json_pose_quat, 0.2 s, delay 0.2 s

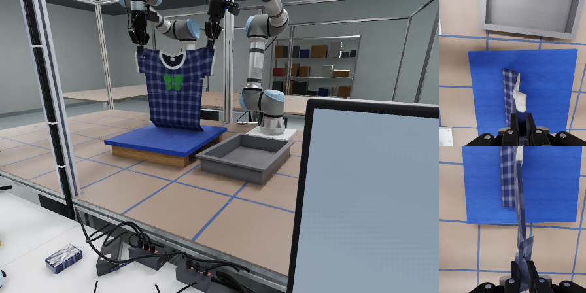R 445 -200 470, 5 -4 -100, 100 8 5, 12. L 414 186 487, 6 -19 -98, 100 9 4, 12. Camera 1451 774 411, -84 -44 -31, -46 89 0
{"right": {"position": [0.445, -0.200, 0.470], "rotation": [0.031, 0.676, 0.736, 0.003], "gripper": 0.012}, "left": {"position": [0.414, 0.186, 0.487], "rotation": [0.086, 0.674, 0.732, -0.050], "gripper": 0.012}}

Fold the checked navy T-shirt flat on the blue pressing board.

{"right": {"position": [0.475, -0.197, 0.448], "rotation": [0.037, 0.676, 0.736, 0.009], "gripper": 0.000}, "left": {"position": [0.442, 0.188, 0.465], "rotation": [0.093, 0.675, 0.731, -0.043], "gripper": 0.000}}
